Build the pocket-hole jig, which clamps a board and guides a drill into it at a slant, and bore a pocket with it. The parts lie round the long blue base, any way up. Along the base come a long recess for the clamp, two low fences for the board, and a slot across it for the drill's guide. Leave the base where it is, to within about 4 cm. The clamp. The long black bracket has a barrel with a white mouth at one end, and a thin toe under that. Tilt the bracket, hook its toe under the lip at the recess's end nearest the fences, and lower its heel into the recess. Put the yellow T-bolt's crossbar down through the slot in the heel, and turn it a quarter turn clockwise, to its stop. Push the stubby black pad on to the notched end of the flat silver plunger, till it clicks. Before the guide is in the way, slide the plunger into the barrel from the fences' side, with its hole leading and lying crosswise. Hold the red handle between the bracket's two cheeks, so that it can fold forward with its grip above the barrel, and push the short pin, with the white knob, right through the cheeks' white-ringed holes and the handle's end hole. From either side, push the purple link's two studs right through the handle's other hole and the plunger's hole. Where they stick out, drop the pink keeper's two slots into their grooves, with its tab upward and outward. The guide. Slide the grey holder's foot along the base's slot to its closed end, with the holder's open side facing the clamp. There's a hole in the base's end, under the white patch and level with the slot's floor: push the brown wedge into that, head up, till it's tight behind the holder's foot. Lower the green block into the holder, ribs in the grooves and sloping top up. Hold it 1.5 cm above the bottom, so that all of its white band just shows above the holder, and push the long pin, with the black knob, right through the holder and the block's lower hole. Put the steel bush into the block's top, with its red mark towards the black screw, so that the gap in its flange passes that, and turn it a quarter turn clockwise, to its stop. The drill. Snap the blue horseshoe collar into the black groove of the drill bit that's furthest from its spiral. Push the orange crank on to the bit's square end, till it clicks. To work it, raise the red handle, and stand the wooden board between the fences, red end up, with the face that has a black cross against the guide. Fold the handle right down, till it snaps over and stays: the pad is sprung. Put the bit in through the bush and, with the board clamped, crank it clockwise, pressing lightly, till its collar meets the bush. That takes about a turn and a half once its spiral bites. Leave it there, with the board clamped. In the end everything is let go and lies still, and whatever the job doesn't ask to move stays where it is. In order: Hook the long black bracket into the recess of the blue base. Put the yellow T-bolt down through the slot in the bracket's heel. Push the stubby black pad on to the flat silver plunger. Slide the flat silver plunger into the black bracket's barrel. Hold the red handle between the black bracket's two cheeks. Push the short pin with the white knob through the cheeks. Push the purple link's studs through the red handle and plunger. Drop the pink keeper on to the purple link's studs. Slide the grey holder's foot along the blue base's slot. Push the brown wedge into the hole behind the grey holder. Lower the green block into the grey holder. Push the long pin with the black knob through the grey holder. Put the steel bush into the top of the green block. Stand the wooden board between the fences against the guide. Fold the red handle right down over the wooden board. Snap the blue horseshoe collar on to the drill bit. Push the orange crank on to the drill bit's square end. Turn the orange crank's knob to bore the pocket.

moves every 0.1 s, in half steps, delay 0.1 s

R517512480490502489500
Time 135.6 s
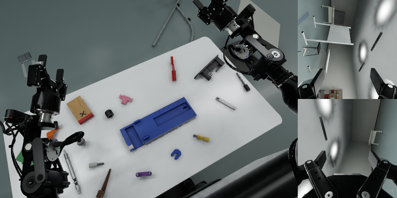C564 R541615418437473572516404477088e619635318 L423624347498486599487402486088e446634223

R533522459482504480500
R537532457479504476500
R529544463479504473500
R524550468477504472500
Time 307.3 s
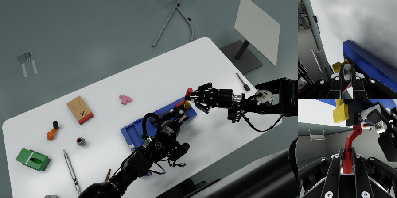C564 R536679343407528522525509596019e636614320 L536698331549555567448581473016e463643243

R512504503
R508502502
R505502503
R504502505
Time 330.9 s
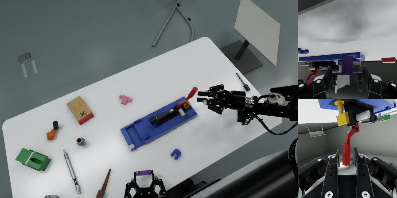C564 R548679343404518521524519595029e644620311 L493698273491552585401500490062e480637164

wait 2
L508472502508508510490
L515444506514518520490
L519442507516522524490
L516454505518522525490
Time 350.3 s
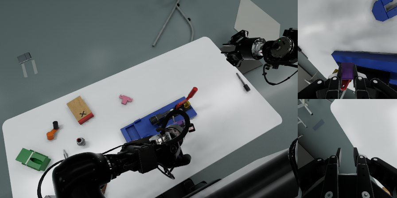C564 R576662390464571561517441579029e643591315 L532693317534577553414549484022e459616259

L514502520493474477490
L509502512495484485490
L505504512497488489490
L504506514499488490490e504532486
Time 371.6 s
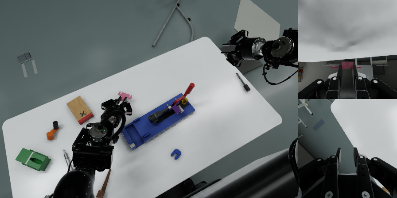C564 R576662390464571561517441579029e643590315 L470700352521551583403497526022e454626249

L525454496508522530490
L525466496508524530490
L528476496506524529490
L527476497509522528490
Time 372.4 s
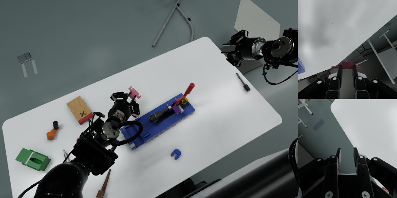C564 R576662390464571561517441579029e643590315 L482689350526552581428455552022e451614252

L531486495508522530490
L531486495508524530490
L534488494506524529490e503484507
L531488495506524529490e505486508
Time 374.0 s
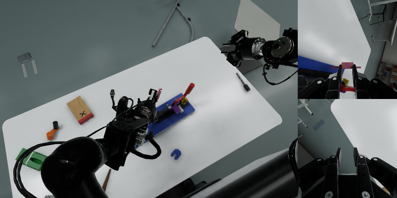C564 R576662390464571561517441579029e643590315 L507682345529560574528420553022e462597264

L537502485508524530490
L536502486507522527490e521494512
L525504489503514518490e507502504
L518506490501508510490
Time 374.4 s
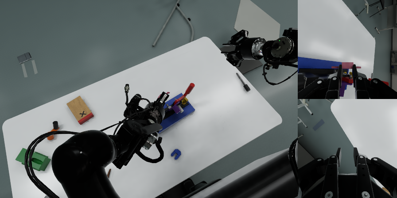C564 R576662390464571561517441579029e643590315 L513682343528562573550425544022e467594267

L514512488502508508490
L514512488502508508490
L513510489500506507490
L513508489500506507490
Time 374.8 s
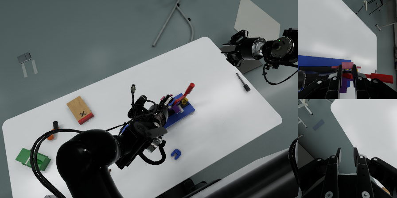C564 R576662390464571561517441579029e643590315 L516684341528563573556428541022e468595267

L512506491502506508490e498510499
L511508490502506508490e496514500
L508508491
L503506495
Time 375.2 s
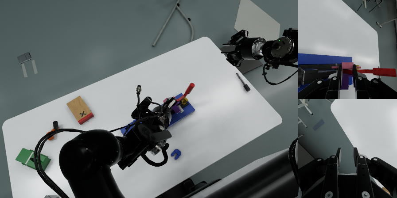C564 R576662390464571561517441579029e643590315 L518685339527563573560430538022e469596268

L502504497
L501502498
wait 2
L504506498497502498490
L509510496495502497490
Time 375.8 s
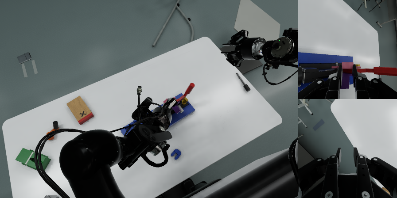C564 R576662390464571561517441579029e643590315 L519686339528564572560430538022e469597268

L507508500
L506508501
L503508502
L503508502e491518495
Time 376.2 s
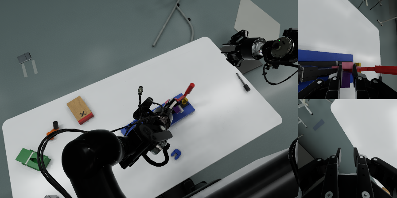C564 R576662390464571561517441579029e643590315 L520687339529564571560430539022e469598268

L505506503e489520496
L501506503
L499504502
hold
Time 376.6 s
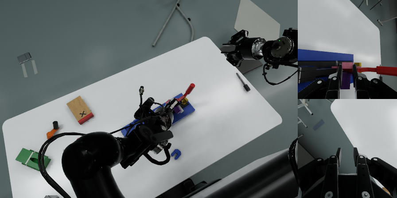C564 R576662390464571561517441579029e643590315 L520688339529564571560430539022e468600268

hold
hold
L502504501
L505506503498500499490
L505508503
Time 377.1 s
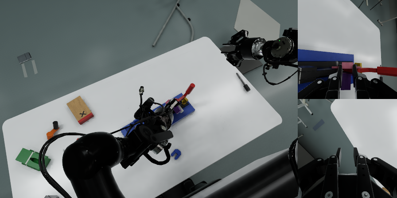C564 R576662390464571561517441579029e643590315 L521689340529565571560430539022e468601268

L505508503
L504506500e493514496
Le491510495
hold
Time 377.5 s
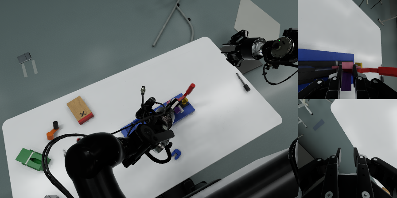C564 R576662390464571561517441579029e643590315 L522690340529565571560430539022e469603268

hold
hold
L500500500499500497514
L500500500499500497506
hold
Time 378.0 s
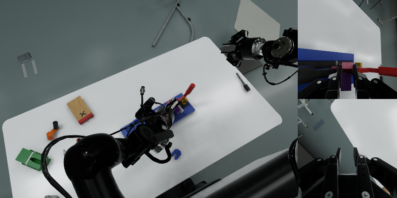C564 R576662390464571561517441579029e643590315 L522689340530564570559429539029e468603268

hold
hold
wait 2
L492488486
L488476474
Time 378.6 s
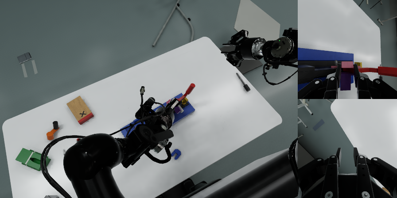C564 R576662390464571561517441579029e643590315 L521689339530565570559430540028e467602267

L473468463499502506500
L461464456498506511500
L467470469499504509500
L461482472497504512540
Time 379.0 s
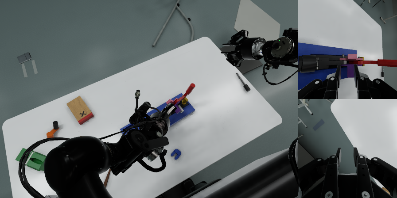C564 R576662390464571561517441579029e643590315 L515684331528567568563433540028e462595263

L452492463495506516540
L443492459496506519534e471468471
L443494459494504518515e472472469
L441496458494502515506
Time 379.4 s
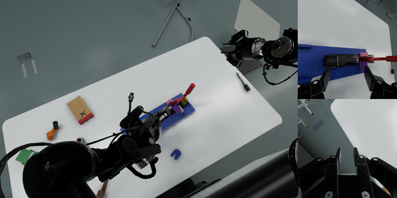C564 R576662390464571561517441579029e643590315 L504684322522573564572443540072e457588259

L443496459494504515500
L443496459494502515500
L442494461494502515500
L442494461494502515500
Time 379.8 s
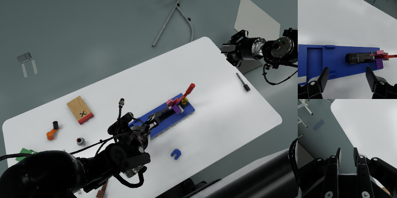C564 R576662390464571561517441579029e643590315 L492684313515579560578454542074e454582253

L441494463494500515500
L443494459493498512500
L443494459493498512500e480480463
L443494459493496512500e481482461
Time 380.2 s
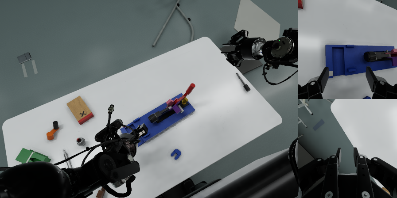C564 R576662390464571561517441579029e643590315 L480684304506583555582464545074e451577247

L443494459494496510500
L445492460492496509500
L443492459492494509500
L443490459494494510500
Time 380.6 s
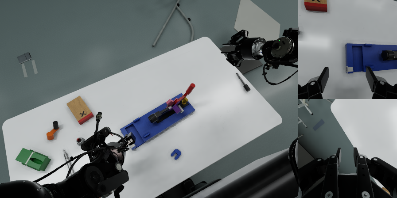C564 R576662390464571561517441579029e643590315 L468683295498587550582473550074e448573240

L445490456492494509500
L447490457492494509500
L447490457493492508500
L449490456493490508500e487490451
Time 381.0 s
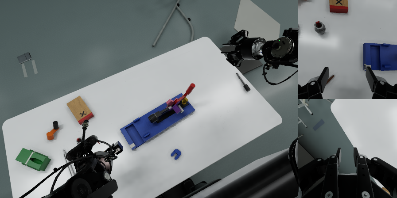C564 R576662390464571561517441579029e643590315 L457682285490590543581482556074e446569232

L449490456493490508500e488492446
L450490454494490506500
L449490453494490506500
L450490454495488504500
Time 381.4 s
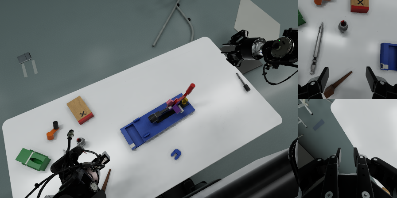C564 R576662390464571561517441579029e643590315 L446681275483591537577489562074e445568222

L451490453495486504500
L452490451495486504500
L454490452495486504500
L454492452495486501500
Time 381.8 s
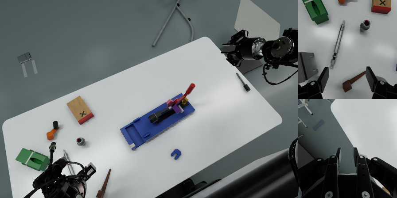C564 R576662390464571561517441579029e643590315 L436680264477593530571495571074e444566212

L454492452496486502500
L454492452496484502500
L458494449497482501500
L461496456499484502500
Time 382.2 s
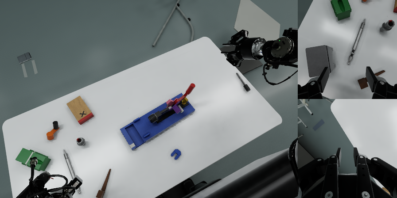C564 R576662390464571561517441579029e643590315 L427680252473594522562499579074e445566205

L473496475500490500500e510484503
L478502482500492500500e505486515
L476506479499494502500
L481510477498492499500
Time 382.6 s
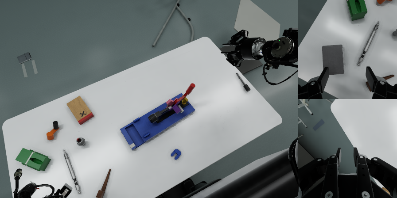C564 R576662390464571561517441579029e643590315 L422681246472594520556499583074e446564203

L486508485498494499500
L488506488500496500500
L490506489500496500500
L491504492e499498509
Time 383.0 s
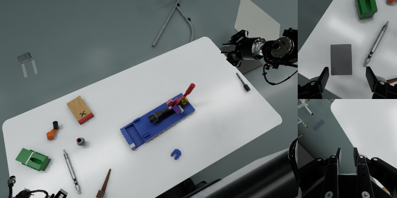C564 R576662390464571561517441579029e643590315 L419682243472594518553500585074e446565203

L491504492500496500500e498498511
L490504489
L491504492499498502500
L495502497
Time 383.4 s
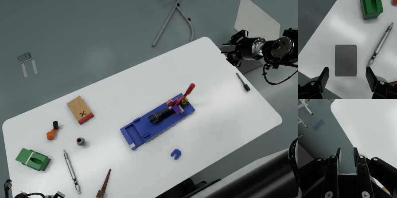C564 R576662390464571561517441579029e643590315 L418683241471594517551500586074e446565204

hold
L500498504
L500498504
hold
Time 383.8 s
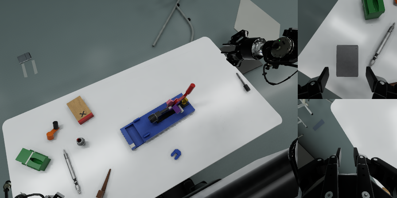C564 R576662390464571561517441579029e643590315 L418683241471594517551500586074e445566203

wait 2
L495516504
L491530507
L490536501
L495526497
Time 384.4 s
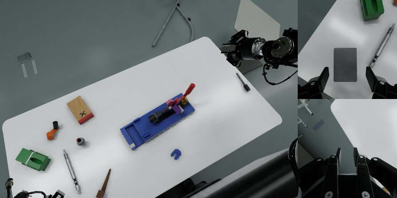C564 R576662390464571561517441579029e643590315 L416687243471594518551500586074e443569204

L496520495
L495518497
L494518499
L496516500
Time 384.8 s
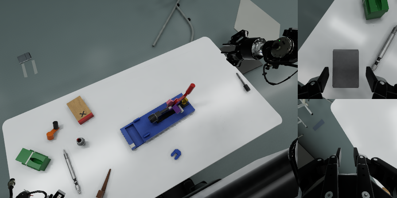C564 R576662390464571561517441579029e643590315 L415691243471594517551500586074e441573205

L496516500
L496516500
L497512498
L499506497
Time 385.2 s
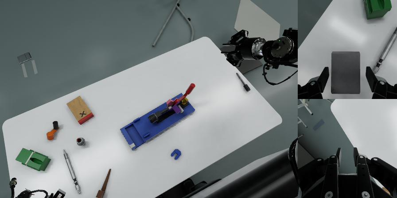C564 R576662390464571561517441579029e643590315 L414694243471594517551500586074e440574207

hold
hold
hold
L500500500500500500460
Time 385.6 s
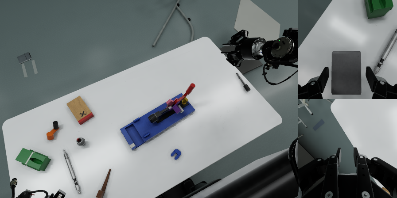C564 R576662390464571561517441579029e643590315 L414694243471594517551500586074e440575208

L500500500500500500460
L498500499500500500460
L498500499500500500460
L498500499500500500460
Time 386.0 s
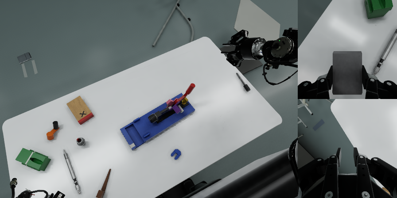C564 R576662390464571561517441579029e643590315 L414694243471594517551500586053e440574207

L500500500500500500460
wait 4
L500470500
L500440500
L499452513
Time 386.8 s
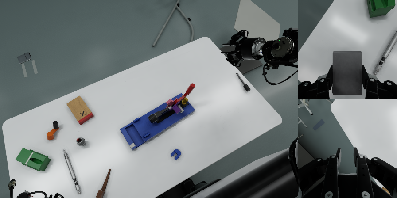C564 R576662390464571561517441579029e643590315 L415689240472595514550502586053e441573205

L498478520
L499496506
hold
hold
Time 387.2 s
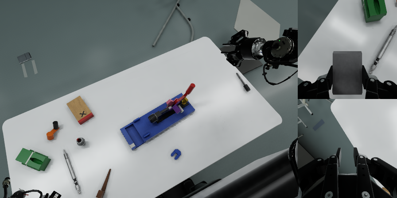C564 R576662390464571561517441579029e643590315 L414686243471594517551500586053e444569201

L515476514506500490490
L530452525511500481490
L526444534515502483490
L529448538517502482490
L539452537519500476490e531452530
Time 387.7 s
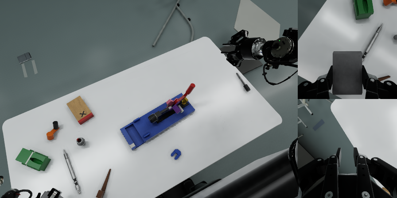C564 R576662390464571561517441579029e643590315 L422678247486596525550485585053e448563201

L525464529512500484490e526458543
L523468520509502485490
L542466527514502476490
L529470526512500484490e516480524
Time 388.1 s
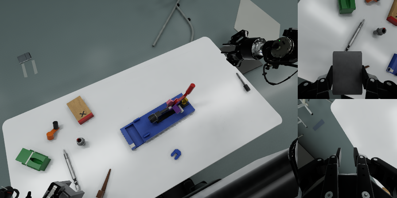C564 R576662390464571561517441579029e643590315 L430671253502594535547468583053e452557205

R484484479494492506500 L522474525511500486490e514480536
R470468457489486510500 L528476519509500480490
R470460457490486513500 L530474520511500481490
R465468454489484514500 L533470527514500480490e508492518
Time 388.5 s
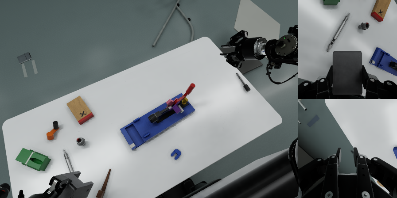C564 R571658383456572553514447584029e645589313 L436665258513590543542456579053e453555207

R461474449486482515500 L539468532516500477490e506494522
R465480456487486513500 L530478520509500480490
R467482457486486515500 L532476524512500479490
R461482449485484517500 L538470530516500477490
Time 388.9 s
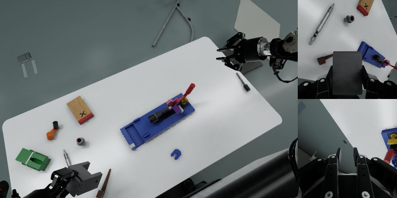C564 R564654373443572540509457590029e647588311 L443660264527582551534443575053e453555208

R467484457489488514500 L533474527514500480490
R468484453486488515500 L532474528514502480490
R464484444484484519500 L541468533516502477490
R471488455487488513500 L533474527512500479490
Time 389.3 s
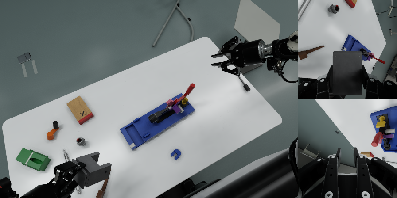C564 R556650363430567526504467594029e647588310 L451654270539571559525430567053e451558205

R473490456486488515500 L533476527513500478490
R464484446483486520500 L540470531517500475490
R473488456486490515500 L534476525514500480490
R472486453486490515500 L536474526513500478490e481532473
